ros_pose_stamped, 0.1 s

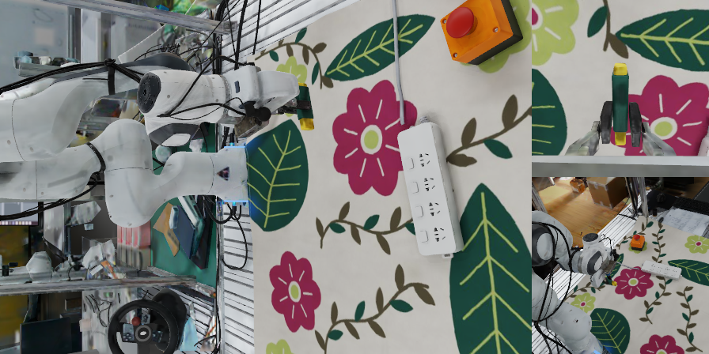R 323 134 92, 0 1 -100, 97 24 0, 18. Camera 1058 -13 673, -83 0 -56, 56 0 -83
pose: {position: {x: 0.3227, y: 0.1339, z: 0.0917}, orientation: {x: -0.618, y: -0.786, z: -0.004, w: 0.004}}
gripper: {position: 0.0178}

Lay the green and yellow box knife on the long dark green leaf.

pose: {position: {x: 0.3609, y: 0.1069, z: 0.0837}, orientation: {x: -0.613, y: -0.790, z: -0.001, w: 0.003}}
gripper: {position: 0.0024}
